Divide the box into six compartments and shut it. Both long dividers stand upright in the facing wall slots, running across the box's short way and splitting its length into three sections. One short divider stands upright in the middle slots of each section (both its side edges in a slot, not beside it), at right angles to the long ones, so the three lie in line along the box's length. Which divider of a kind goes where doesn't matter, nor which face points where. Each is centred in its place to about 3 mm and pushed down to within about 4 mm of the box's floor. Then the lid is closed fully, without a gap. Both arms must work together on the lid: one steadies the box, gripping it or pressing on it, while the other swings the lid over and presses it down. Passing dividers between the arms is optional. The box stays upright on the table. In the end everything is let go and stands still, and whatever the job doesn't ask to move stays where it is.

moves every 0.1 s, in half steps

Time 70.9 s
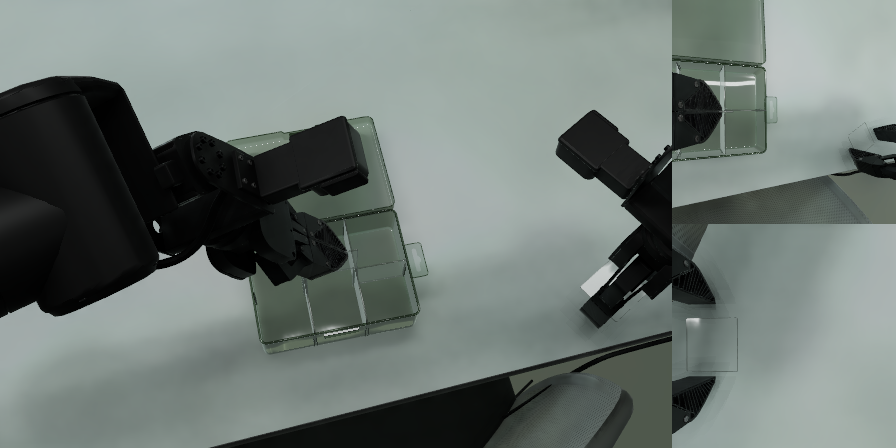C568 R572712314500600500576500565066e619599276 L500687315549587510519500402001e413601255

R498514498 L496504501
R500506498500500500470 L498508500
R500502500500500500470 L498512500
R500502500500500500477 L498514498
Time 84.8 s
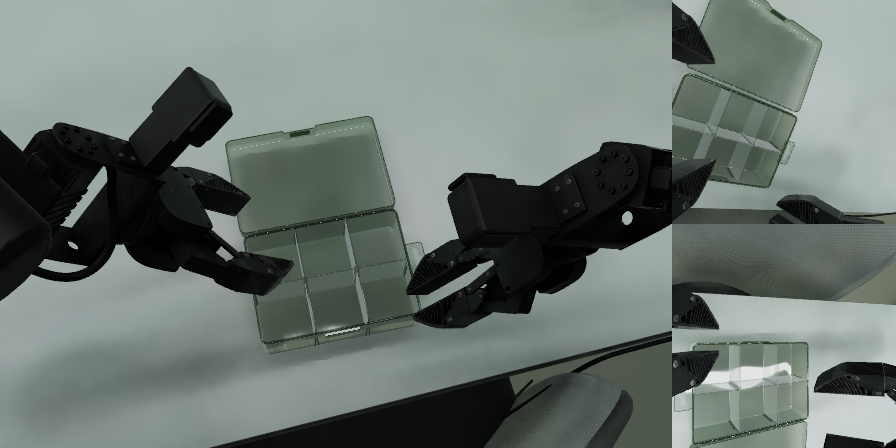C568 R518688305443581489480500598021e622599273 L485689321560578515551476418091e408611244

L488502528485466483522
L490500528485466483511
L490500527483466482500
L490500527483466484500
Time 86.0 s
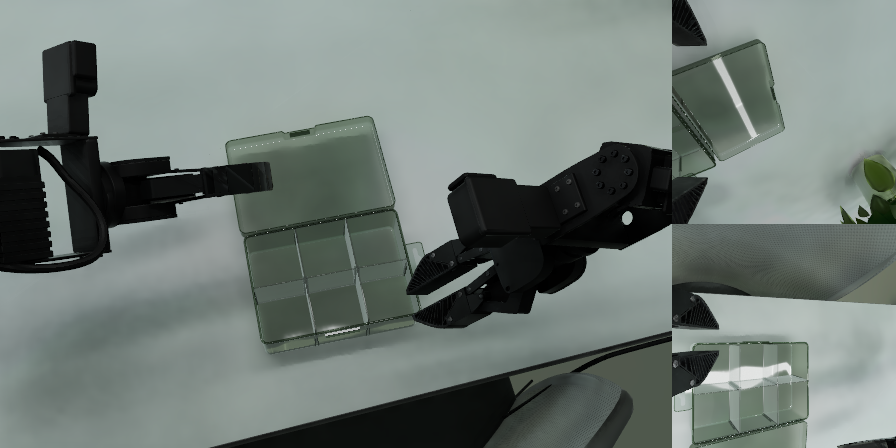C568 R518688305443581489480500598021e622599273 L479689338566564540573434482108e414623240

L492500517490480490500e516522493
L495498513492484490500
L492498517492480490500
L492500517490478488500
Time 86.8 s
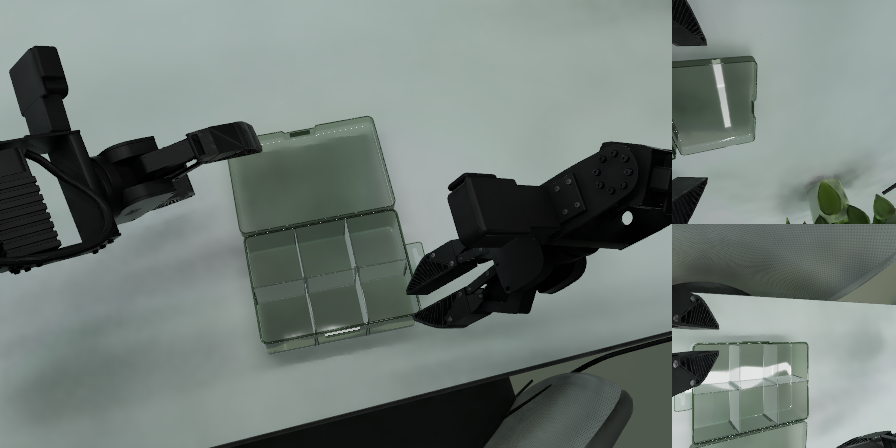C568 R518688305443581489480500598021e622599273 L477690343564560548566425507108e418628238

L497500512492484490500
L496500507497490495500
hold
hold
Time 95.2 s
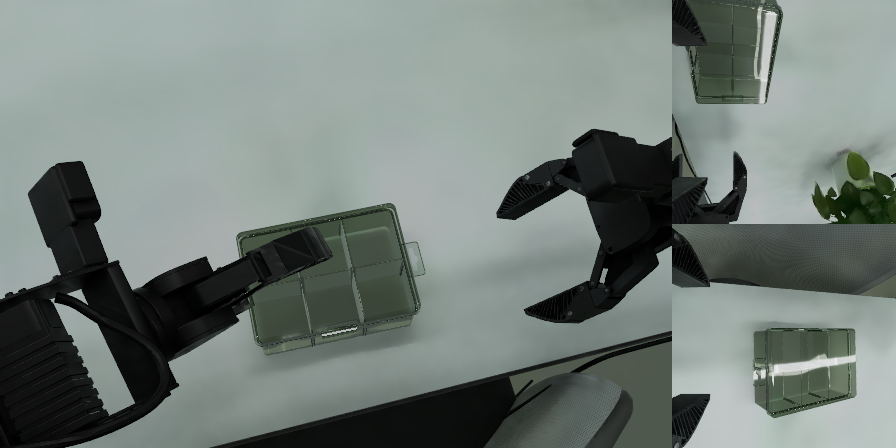C568 R539690314439579489481500598097e629596265 L493670309562560550563423513108e415640205

R502502498500500500516 L500494502
R502502498500500500506 L500492502
L500494502
L500496502
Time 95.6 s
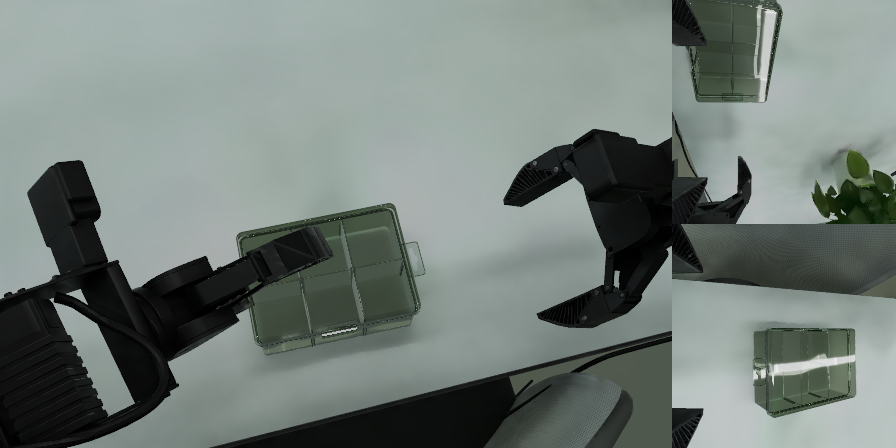C568 R539690314439579489481500598108e629596265 L493669309563559551563423512108e415640205

hold
hold
hold
hold
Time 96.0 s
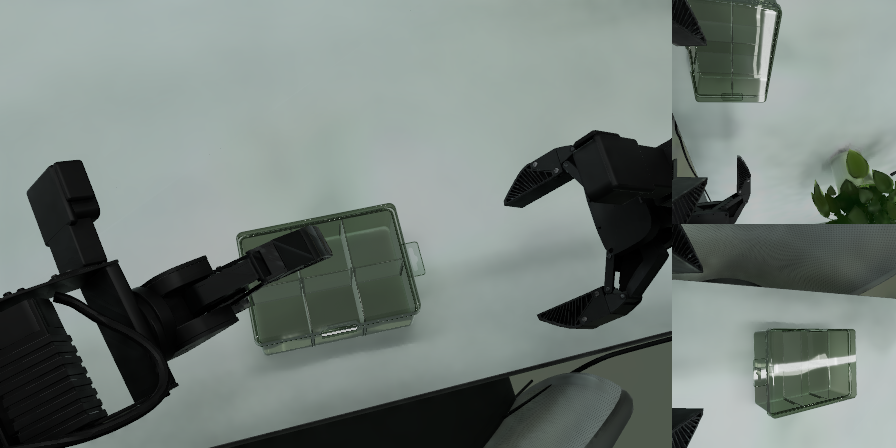C568 R539690313439579489481500598108e629596265 L493669309563559551563423512108e415640205

hold
hold
hold
hold
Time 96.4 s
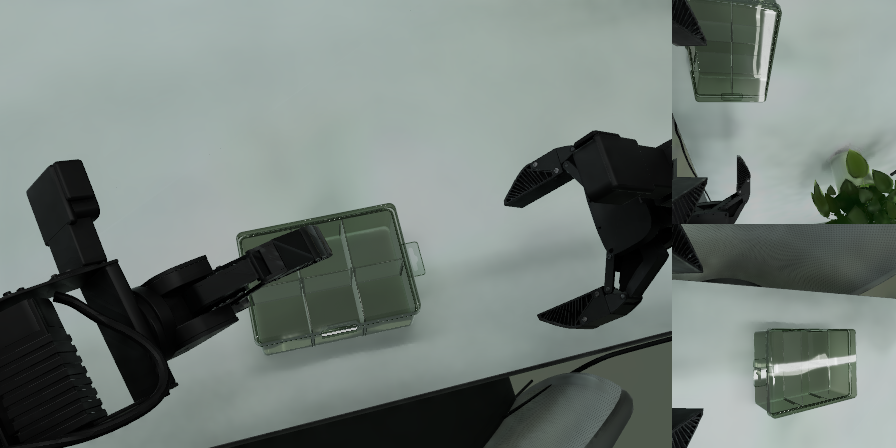C568 R539690313439579489481500598108e629596265 L493669309563559551563423512108e415640205

hold
hold
hold
hold
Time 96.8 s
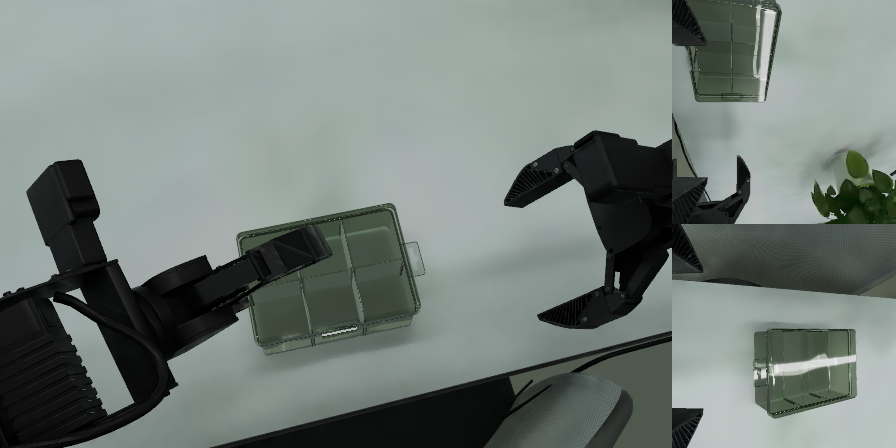C568 R539690313439579489481500598108e629596265 L493669309563559551563423512108e415640205

done
